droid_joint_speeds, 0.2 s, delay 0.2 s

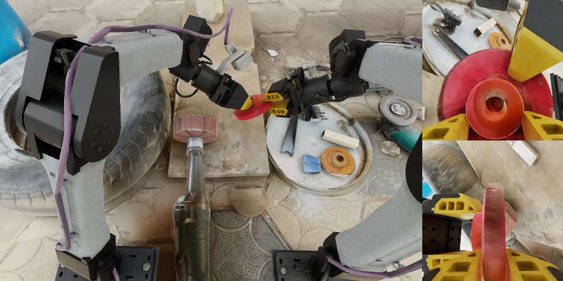R joints -5 102 69 -48 -55 34, 350 -122 178, 15 81 -56, -48 -44 -76, 16. L joints -22 122 92 -44 59 26, 360 -66 168, -19 -84 -50, -76 -20 62, 43. Camera 2 -1 625, 48 2 -88, 2 -100 -1

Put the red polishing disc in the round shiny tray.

[0.00, 0.00, 0.00, -0.01, 0.01, 0.00, 0.89, 0.00, 0.00, 0.00, 0.00, 0.00, 0.00, 0.56]
